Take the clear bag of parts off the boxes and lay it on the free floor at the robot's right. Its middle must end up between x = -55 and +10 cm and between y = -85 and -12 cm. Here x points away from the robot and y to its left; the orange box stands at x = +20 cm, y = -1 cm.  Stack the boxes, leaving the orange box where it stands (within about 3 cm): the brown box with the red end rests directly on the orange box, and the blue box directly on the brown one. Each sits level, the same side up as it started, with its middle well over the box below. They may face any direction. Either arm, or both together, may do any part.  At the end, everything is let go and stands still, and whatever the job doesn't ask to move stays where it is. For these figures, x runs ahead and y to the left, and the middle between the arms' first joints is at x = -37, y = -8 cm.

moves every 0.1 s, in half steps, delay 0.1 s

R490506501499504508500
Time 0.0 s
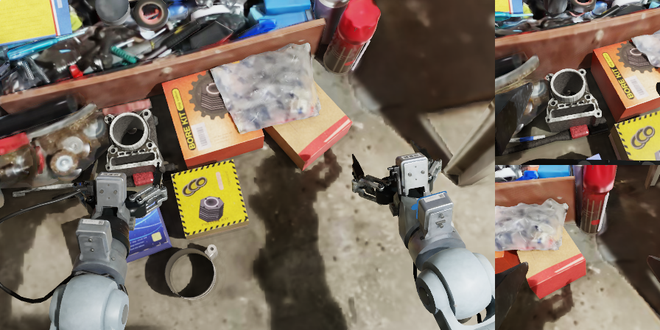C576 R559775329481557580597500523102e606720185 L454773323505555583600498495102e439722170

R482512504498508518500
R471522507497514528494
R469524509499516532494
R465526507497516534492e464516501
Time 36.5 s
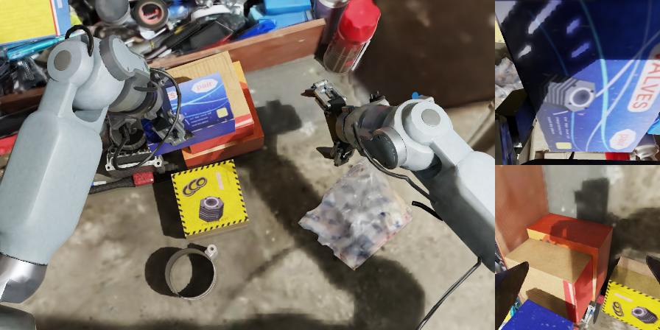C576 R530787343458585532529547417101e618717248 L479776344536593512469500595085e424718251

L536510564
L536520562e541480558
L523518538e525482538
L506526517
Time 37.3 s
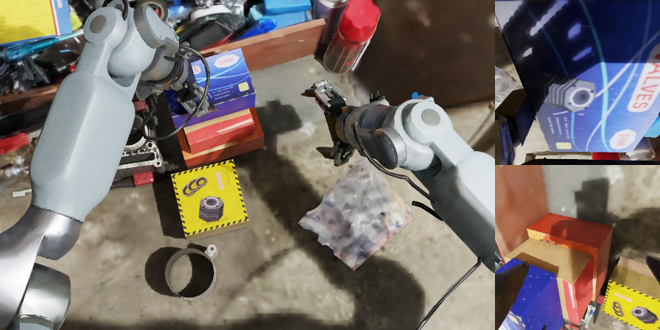C576 R530787343458585532529547417101e618717248 L487784357536593511470500595085e434715262

L502506500
L502502500500502500517
L502502500500502500517
L502500500500500500515
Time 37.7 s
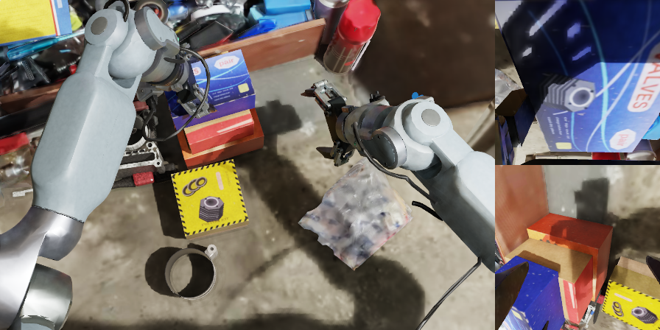C576 R530787343458585532529547417101e618717248 L487785357536593512470500595090e434716262

L500502498500500502506
hold
L498504498
L494486495
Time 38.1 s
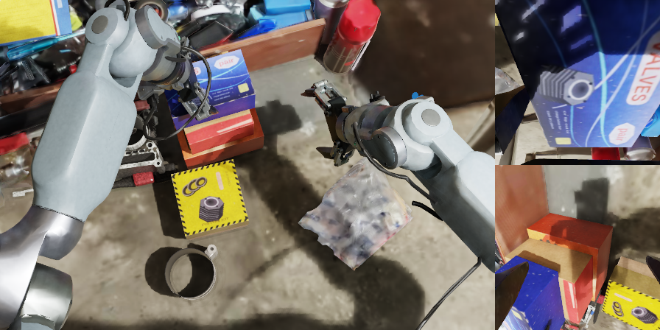C576 R530787343458585532529547417101e618717248 L488784357536592512470499595100e434715262

L490466495
L484446497
L480436496
L466440481
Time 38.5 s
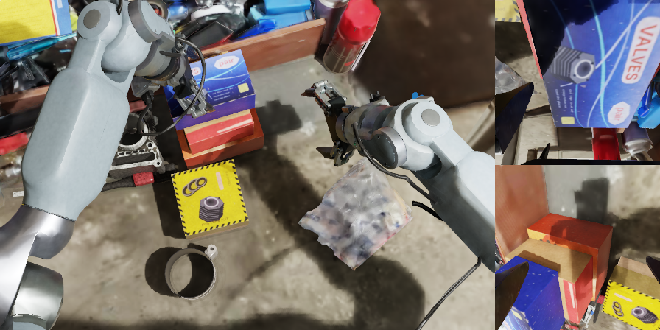C576 R530787343458585532529547417101e618717248 L486776356536593511470500595100e431714262

L451448465
L459470466
L476488478
L488496483
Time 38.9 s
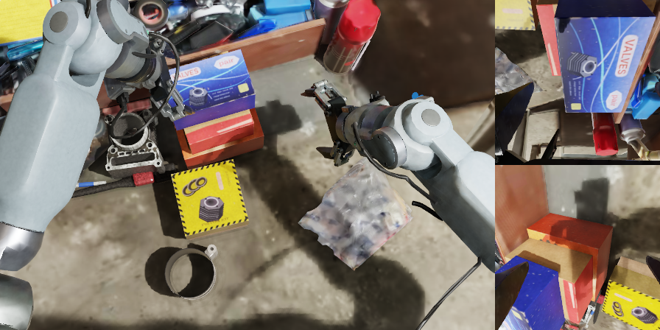C576 R530787343458585532529547417101e618717248 L479766350536593512471499596100e422712258

L485498485
L487498487e479492492
L487500487e481490492
L485500491
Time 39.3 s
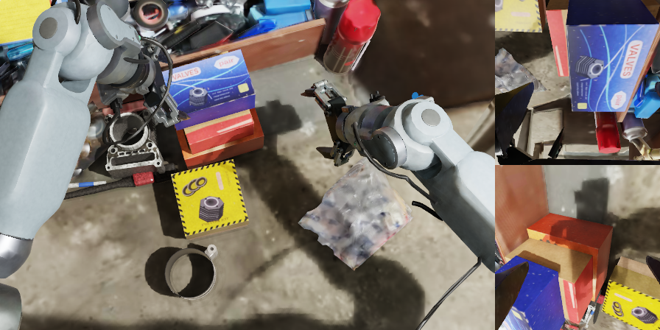C576 R530787343458585532529547417101e618717248 L476765348536593512470499595100e419711256

L489498489
L493502491
L494504495
L496506496
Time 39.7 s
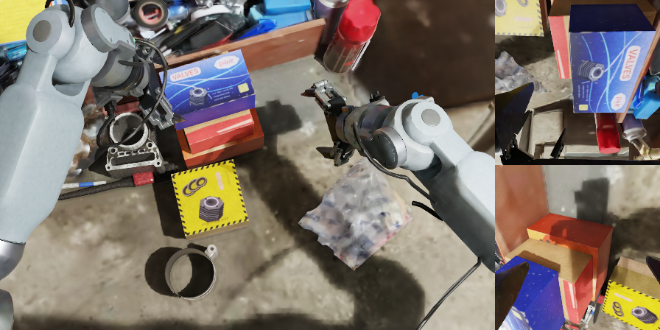C576 R530787343458585532529547417101e618717248 L475764347536593512470499596100e418710256

L496506496
L496506496
L498506498
L498506498
L498504498
L498504498
L498504498
L498504498
L498504498
L498504498
L498504498
L498504500
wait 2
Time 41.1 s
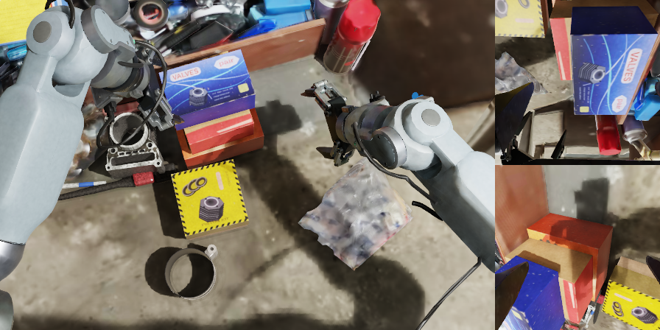C576 R530787343458585532529547417101e618717248 L475765347536593512470500595100e418710255

hold
hold
hold
hold
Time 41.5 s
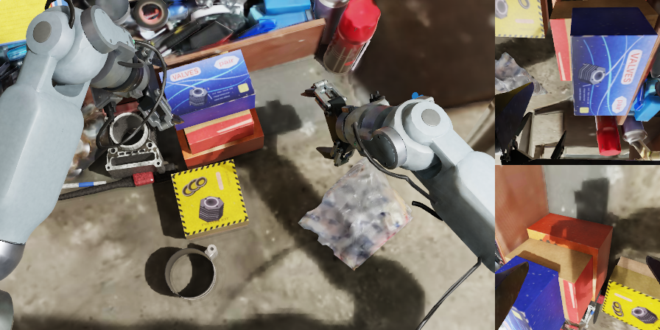C576 R530787343458585532529547417101e618717248 L475765347535593511470500595100e418710255

hold
hold
hold
hold
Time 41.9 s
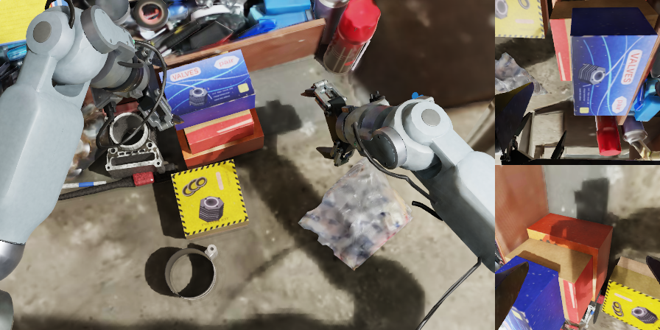C576 R530787343458585532529547417101e618717248 L475765347535593511470500595100e418710255

hold
hold
hold
hold
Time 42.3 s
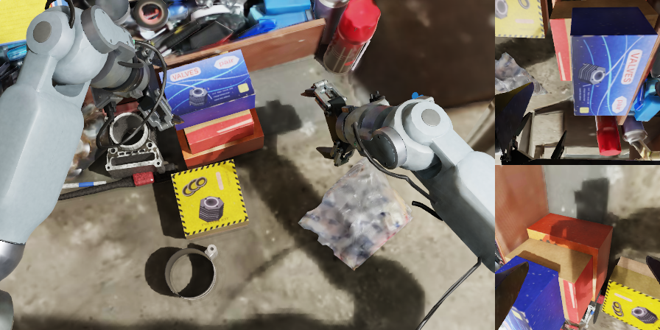C576 R530787343458585532529547417101e618717248 L475765347535593511470500595100e418710255

done
